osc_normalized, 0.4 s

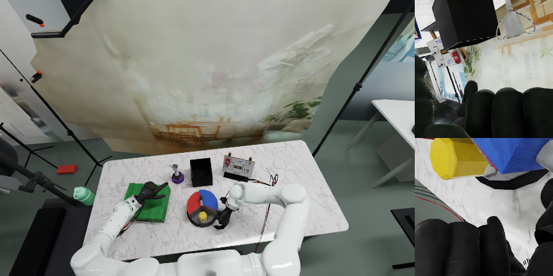R 301 -59 76, 24 30 -92, 86 -50 6, 63, tips -16 -100 207, -11 -178 205, -9 -122 125, 3 -126 100, 12 -120 79. L 472 235 194, 17 -76 -62, 73 -33 60, 62, tips -41 102 222, -32 175 205, -22 124 120, -8 125 110, 5 126 101. Camera -46 -7 1296, 62 -4 -78, -10 -99 -3

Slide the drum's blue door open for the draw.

[-0.043, 0.021, 0.010, 0.000, 0.000, 0.000, -0.32, 0.000, 0.000, 0.000, 0.000, 0.000, 0.000, 0.000, 0.000, 0.000, 0.000, 0.000, 0.000, 0.000, 0.000, 0.000, 0.000, 0.000, 0.000, 0.000, 0.000, 0.000, -0.35, 0.000, 0.000, 0.000, 0.000, 0.000, 0.000, 0.000, 0.000, 0.000, 0.000, 0.000, 0.000, 0.000, 0.000, 0.000]
